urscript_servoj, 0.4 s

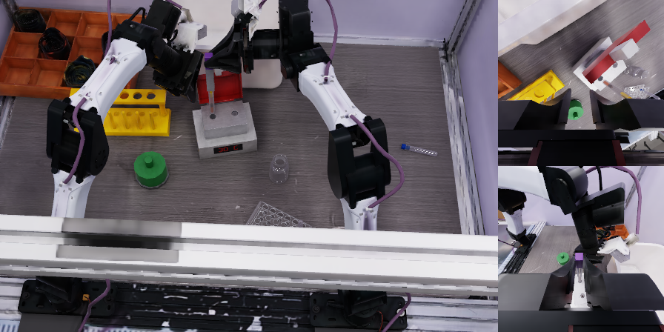R joints 20 117 103 1 -71 -11, 430 23 297, -3 100 -6, 100 3 -3, 14. L joints -21 129 125 -62 16 2, 454 90 144, 28 -39 -88, -46 -85 24, 39. Camera -391 -88 1284, 50 2 -87, 5 -100 0
servoj([0.3442, 2.0478, 1.8051, 0.0091, -1.2427, -0.1961]) # right
rq_move(213) # right
servoj([-0.3591, 2.2515, 2.1775, -1.0749, 0.2785, 0.0291]) # left
rq_move(138) # left

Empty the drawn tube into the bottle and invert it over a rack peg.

servoj([0.3209, 1.9696, 1.7669, -0.0779, -1.0463, 0.0499]) # right
rq_move(220) # right
servoj([-0.3525, 1.8390, 1.6134, -0.7146, 0.4086, 0.1478]) # left
rq_move(136) # left
